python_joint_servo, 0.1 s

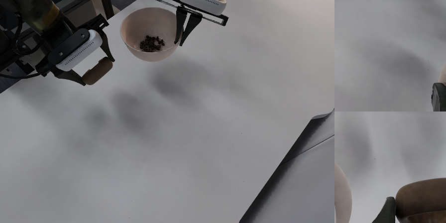R joints 19 84 -39 4 26 30, 280 -198 135, 31 21 -93, -21 -94 -28, 76. L joints -28 120 -84 -44 44 60, 371 -14 144, 8 -58 -81, -87 -44 22, 4. Camera 611 -330 545, -30 34 -89, 75 66 0
right.servo_j([0.333, 1.470, -0.675, 0.078, 0.447, 0.524])
right.gripper.move(0.076)
left.servo_j([-0.492, 2.093, -1.464, -0.765, 0.759, 1.051])
left.gripper.move(0.004)

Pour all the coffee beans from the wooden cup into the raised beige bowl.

right.servo_j([0.307, 1.564, -0.771, 0.157, 0.607, 0.538])
right.gripper.move(0.035)
left.servo_j([-0.502, 2.131, -1.465, -0.790, 0.764, 1.083])
left.gripper.move(0.000)
